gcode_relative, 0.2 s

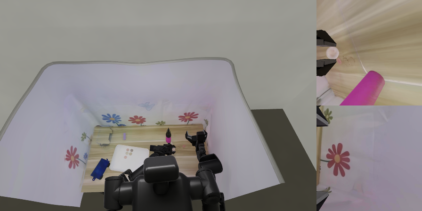R 402 -271 305, 95 -2 -30, -1 -100 4, 107. L 352 -127 71, 25 -55 -79, 91 -14 38, 25. Camera -113 5 1388, 57 -2 -82, -6 -100 -2

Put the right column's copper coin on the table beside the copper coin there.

T2 G91 G1 X4.0 Y-47.1 Z-6.1 A-2.8 B-0.6 C2.9 S14.4
